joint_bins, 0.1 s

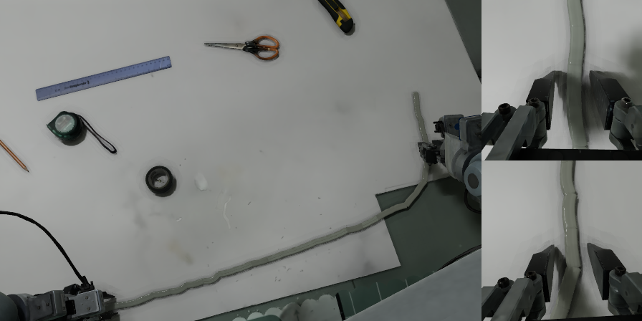R joints -86 53 24 78 52 -21 11, 315 -477 12, 48 -14 -86, -30 -96 0, 32. L joints 56 -49 2 -62 21 -22 62, 295 276 13, -9 -49 -87, -98 19 0, 31. Camera 121 72 1194, 27 -13 -95, -44 -90 0

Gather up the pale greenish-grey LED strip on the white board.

128 128 128 128 128 129 128 80 128 128 128 128 128 128 128 78
